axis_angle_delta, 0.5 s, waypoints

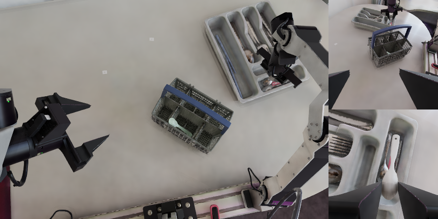R 370 -446 78, -8 -30 -95, -90 -38 20, 26. L 273 125 293, 28 -65 -70, -92 -40 1, 87. Camera 151 -11 761, 25 -5 -97, -19 -98 0

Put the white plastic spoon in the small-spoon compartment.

right position: -0.1 -0.7 -1.7; rotation: -0.98 0.18 -0.05 1.0; gripper: 0.0
left position: 0.0 0.0 0.0; rotation: 0.07 0.29 0.96 0.1
